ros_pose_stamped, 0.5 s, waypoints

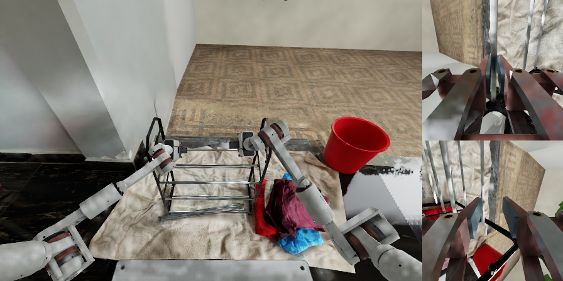R 699 -116 437, 68 1 -73, 73 5 68, 30. L 768 148 326, 66 -12 -74, -74 0 -67, 8. Base. Camera 113 1 1051, 71 0 -71, 0 -100 0
right_pose: {position: {x: 0.6991, y: -0.1164, z: 0.4367}, orientation: {x: 0.640, y: 0.675, z: 0.256, w: 0.262}}
right_gripper: {position: 0.0296}
left_pose: {position: {x: 0.7682, y: 0.1480, z: 0.3258}, orientation: {x: -0.644, y: 0.674, z: -0.294, w: 0.212}}
left_gripper: {position: 0.0080}
base: {forward: 0.0000, left: 0.0000, turn_left: 0.000}

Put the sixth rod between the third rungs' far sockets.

right_pose: {position: {x: 0.7262, y: -0.1334, z: 0.3719}, orientation: {x: 0.660, y: 0.660, z: 0.241, w: 0.266}}
right_gripper: {position: 0.0304}
left_pose: {position: {x: 0.7682, y: 0.1481, z: 0.3258}, orientation: {x: -0.644, y: 0.674, z: -0.294, w: 0.212}}
left_gripper: {position: 0.0000}
